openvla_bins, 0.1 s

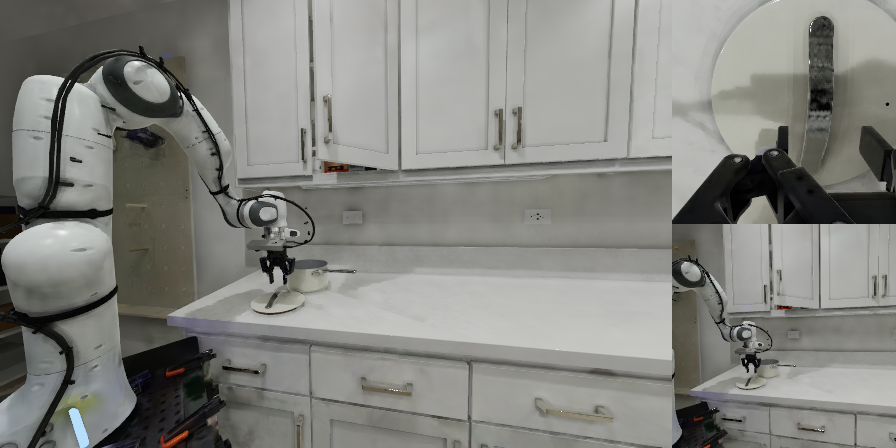R -225 224 824, 2 100 9, -97 0 25, 52. Camera 350, -2 -100 -5

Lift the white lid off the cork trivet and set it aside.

128 132 128 128 128 128 152
